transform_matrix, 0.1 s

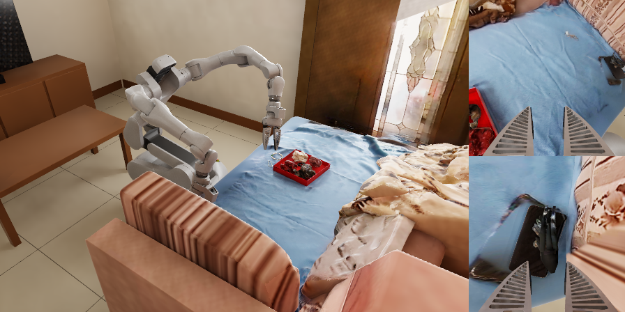R 508 -425 99, -11 -25 -96, -8 -96 26, 58. L 616 108 244, 23 -50 -84, -62 -74 27, 52. Camera 1319 -1300 1257, -46 69 -56, 83 55 0
right matrix: 0.991 -0.082 -0.109 0.508 -0.107 -0.963 -0.248 -0.425 -0.085 0.258 -0.962 0.099; gripper: 0.058
left matrix: 0.749 -0.620 0.234 0.616 -0.456 -0.738 -0.497 0.108 0.481 0.265 -0.836 0.244; gripper: 0.052

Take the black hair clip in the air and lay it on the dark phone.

right matrix: 0.991 -0.084 -0.107 0.509 -0.108 -0.963 -0.248 -0.425 -0.082 0.257 -0.963 0.100; gripper: 0.059
left matrix: 0.749 -0.620 0.233 0.616 -0.456 -0.738 -0.498 0.108 0.480 0.267 -0.836 0.244; gripper: 0.054
